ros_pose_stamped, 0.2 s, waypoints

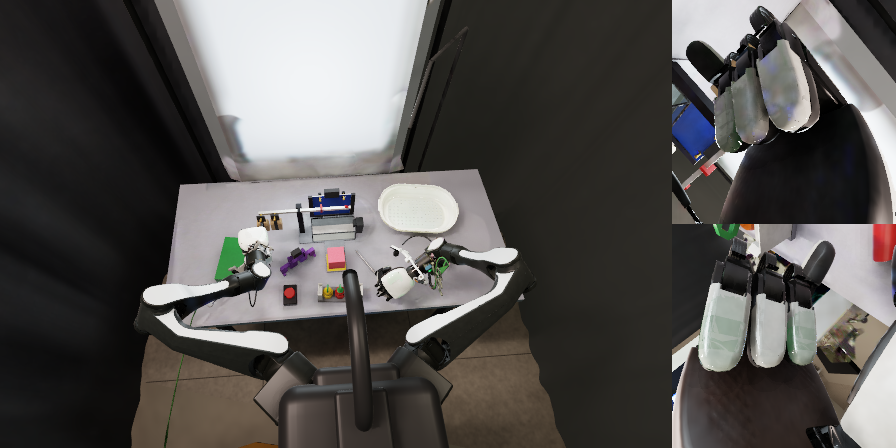R 288 -169 53, 11 7 -99, 52 -85 0, 39, tips 32 102 74, 36 40 80, 25 72 2, 41 69 -11, 56 66 -23. L 389 256 119, 23 -44 -87, 95 30 10, 28, tips 29 -100 73, 31 -50 80, 11 -76 7, 25 -76 -5, 40 -76 -18. Camera -139 41 1219, 50 -3 -87, -5 -100 1
right_pose: {position: {x: 0.2876, y: -0.1695, z: 0.0530}, orientation: {x: -0.961, y: -0.269, z: -0.063, w: 0.018}}
right_gripper: {position: 0.0391}
right_thumb: {thumb_x: 0.0324, thumb_y: 0.1018, thumb_z: 0.0737}
right_index: {index_x: 0.0364, index_y: 0.0403, index_z: 0.0796}
right_middle: {middle_x: 0.0250, middle_y: 0.0717, middle_z: 0.0017}
right_ring: {ring_x: 0.0406, ring_y: 0.0687, ring_z: -0.0106}
right_little: {little_x: 0.0561, little_y: 0.0657, little_z: -0.0228}
left_pose: {position: {x: 0.3892, y: 0.2557, z: 0.1186}, orientation: {x: 0.581, y: 0.772, z: -0.108, w: 0.234}}
left_gripper: {position: 0.0279}
left_thumb: {thumb_x: 0.0288, thumb_y: -0.1004, thumb_z: 0.0734}
left_index: {index_x: 0.0315, index_y: -0.0504, index_z: 0.0798}
left_middle: {middle_x: 0.0108, middle_y: -0.0763, middle_z: 0.0071}
left_ring: {ring_x: 0.0253, ring_y: -0.0764, ring_z: -0.0050}
left_little: {little_x: 0.0405, little_y: -0.0761, little_z: -0.0178}

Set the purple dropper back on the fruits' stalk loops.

right_pose: {position: {x: 0.2864, y: -0.1696, z: 0.0521}, orientation: {x: -0.961, y: -0.270, z: -0.060, w: 0.016}}
right_gripper: {position: 0.0461}
right_thumb: {thumb_x: 0.0324, thumb_y: 0.1014, thumb_z: 0.0737}
right_index: {index_x: 0.0364, index_y: 0.0407, index_z: 0.0795}
left_pose: {position: {x: 0.3806, y: 0.1807, z: 0.1211}, orientation: {x: 0.441, y: 0.798, z: -0.193, w: 0.363}}
left_gripper: {position: 0.0493}
left_thumb: {thumb_x: 0.0279, thumb_y: -0.1074, thumb_z: 0.0747}
left_index: {index_x: 0.0314, index_y: -0.0437, index_z: 0.0821}
